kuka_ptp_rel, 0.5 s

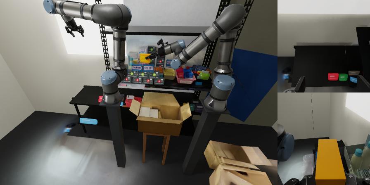R joints -23 -101 -129 25 102 -6, 308 136 265, 15 90 -42, 99 -16 0, 39. L joints -17 -83 -91 -90 63 72, 382 770 413, 47 -4 -88, -3 -100 3, 87. Camera -798 95 629, 83 9 -56, 10 -99 0

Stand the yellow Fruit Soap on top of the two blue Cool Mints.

R: PTP_REL {A1 -0.41, A2 -0.63, A3 1.13, A4 -1.26, A5 1.09, A6 -1.06}
R: GRIP(0.0)
L: GRIP(87.2)
